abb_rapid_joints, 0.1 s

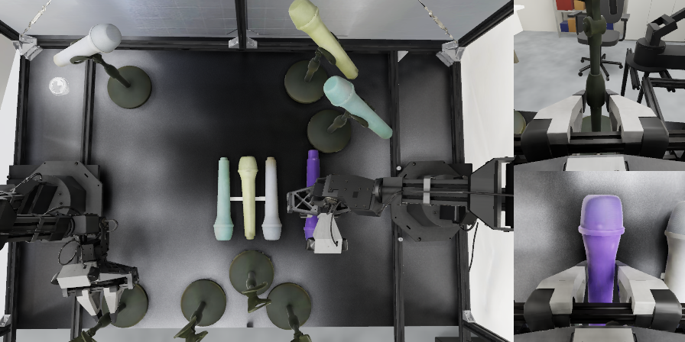R joints -6 8 41 17 45 -107, -23 -169 31, -21 3 -98, 0 100 3, 32. L joints -22 8 74 63 -78 -7, -261 312 121, -98 -11 -15, -11 99 0, 24. Camera 4 -14 927, 8 -1 -100, 0 -100 1
T_ROB_R: MoveAbsJ [-6.3,7.5,40.5,17.1,44.7,-106.8], vmax, fine, tool0;
T_ROB_R: g_MoveTo 31.6;
T_ROB_L: MoveAbsJ [-21.5,8.2,74.1,63.4,-77.9,-7.0], vmax, fine, tool0;
T_ROB_L: g_MoveTo 24.2;

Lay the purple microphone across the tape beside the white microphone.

T_ROB_R: MoveAbsJ [-6.8,8.5,41.4,17.5,45.1,-108.0], vmax, fine, tool0;
T_ROB_R: g_MoveTo 0.0;
T_ROB_L: MoveAbsJ [-21.3,9.0,74.3,63.7,-78.5,-6.2], vmax, fine, tool0;
T_ROB_L: g_MoveTo 0.0;
